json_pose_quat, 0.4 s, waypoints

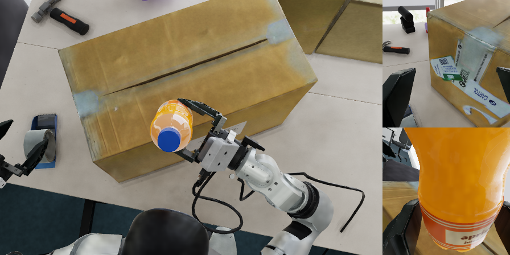R 250 54 357, 30 95 9, 83 -31 47, 64. L 180 329 293, 93 -24 -29, -23 -97 7, 80. Camera 78 -15 919, 28 6 -96, 22 -98 0
{"right": {"position": [0.250, 0.054, 0.357], "rotation": [0.281, -0.431, -0.518, -0.683], "gripper": 0.064}, "left": {"position": [0.180, 0.329, 0.293], "rotation": [0.097, 0.799, -0.071, 0.590], "gripper": 0.080}}

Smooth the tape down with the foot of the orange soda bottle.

{"right": {"position": [0.255, 0.122, 0.357], "rotation": [0.262, -0.450, -0.547, -0.655], "gripper": 0.023}, "left": {"position": [0.179, 0.307, 0.335], "rotation": [0.115, 0.735, -0.145, 0.653], "gripper": 0.082}}
